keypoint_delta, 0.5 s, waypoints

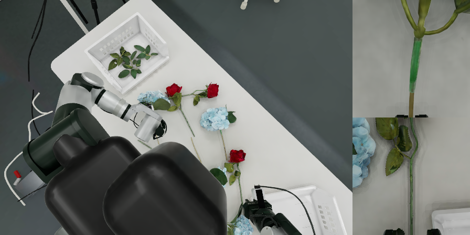R 332 915 -211, -4 95 31, 99 0 12, 23. L -112 1005 134, -2 99 10, 98 0 22, 3. Camera 1056, 0 98 18, 100 0 0

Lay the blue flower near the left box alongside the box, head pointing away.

R499501499496500498505500500 L501486502496501499504501501
